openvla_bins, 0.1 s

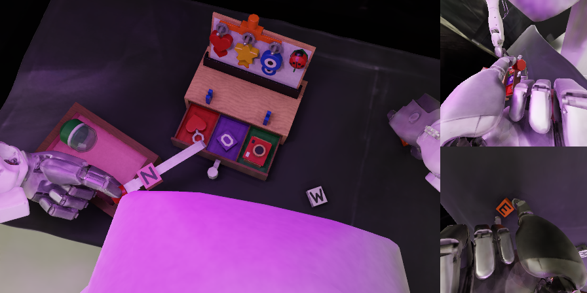R 403 -26 805, 48 11 87, 26 93 -27, 48, tips -54 -66 201, -50 -125 200, -26 -77 97, -6 -78 92, 12 -86 82. L -164 79 627, 92 38 -11, 0 27 96, 18, tips -45 83 193, -43 113 194, -27 81 95, -5 83 90, 13 89 80. Camera 794, 0 -28 -96

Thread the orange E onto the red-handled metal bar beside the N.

128 128 129 128 128 128 133 128 128 128 128 128 128 128 128 128 128 128 128 128 128 128 128 128 128 128 128 128 0 128 128 128 128 128 128 128 128 128 128 128 128 128 128 128
